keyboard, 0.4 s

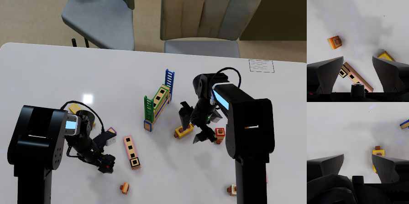R 132 918 405, -23 94 -24, -50 9 86, 58. L -157 961 303, 35 91 -21, -76 41 51, 58. Camera 1023, 1 86 50, 100 -1 0

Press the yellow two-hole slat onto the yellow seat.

R> a5 f5 w28 i7 q2 l6 L> a12 r1 w16 k1 q21 j12
